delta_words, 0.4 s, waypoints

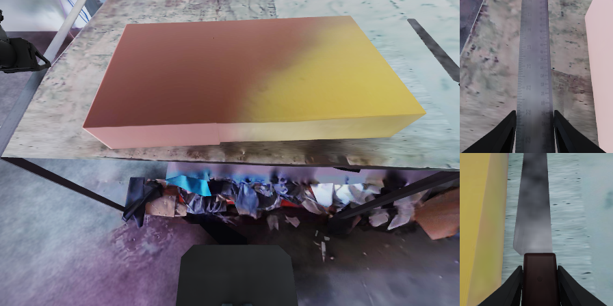R 610 318 377, 0 68 73, 100 0 -1, 35. L -541 321 483, -8 73 68, 99 0 12, 37. Base. Camera 503, -1 86 50, 100 1 0

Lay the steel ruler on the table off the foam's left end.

R left 1 near 1 tipnear 1 close 19 L right 0 tipaway 0 close 14 B520500498
